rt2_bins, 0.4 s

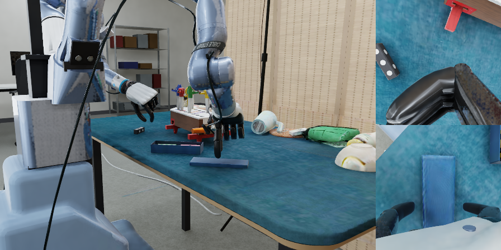R 303 -297 37, -19 17 -97, 69 72 -1, 68, tips -9 83 130, -22 138 146, -25 79 89, -39 79 74, -58 82 68. L 300 129 63, 11 -6 -99, 21 -97 8, 31, tips 4 94 123, 24 120 144, 24 77 86, 39 75 74, 56 75 66. Camera -234 -966 266, 54 82 -18, 84 -55 0

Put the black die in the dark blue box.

0 128 128 128 128 128 128 69 128 128 128 128 128 128 128 128 128 128 128 128 128 128 128 140 197 121 136 149 204 151 128 127 129 128 129 128 128 128 128 128 128 128 128 128 128
